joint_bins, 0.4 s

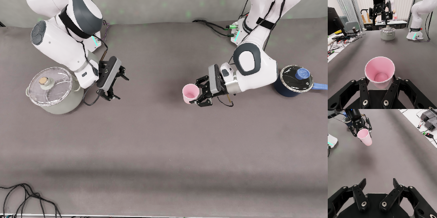R joints 15 -2 16 -129 31 139 -55, 465 -173 278, 5 43 -90, 91 -38 -13, 89. L joints -13 13 -15 -130 -84 137 133, 460 128 190, -1 -81 -58, -100 2 -1, 69. Camera 802 32 935, -35 -4 -94, 0 100 -4

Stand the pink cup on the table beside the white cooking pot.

135 149 138 136 148 146 84 255 115 140 119 143 120 145 123 84
